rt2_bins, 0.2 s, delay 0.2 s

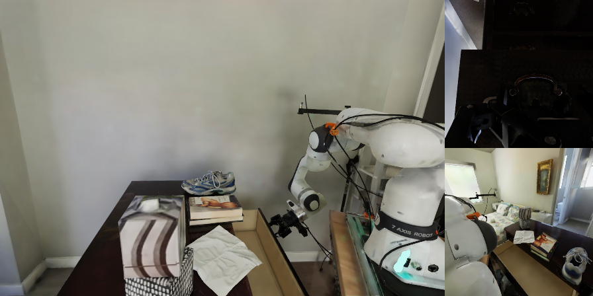R 385 -376 -233, 72 42 -56, -50 87 1, 89. Camera 282 672 507, 34 -90 -26, -93 -37 5

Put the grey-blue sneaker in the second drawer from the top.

0 132 128 168 136 146 140 0
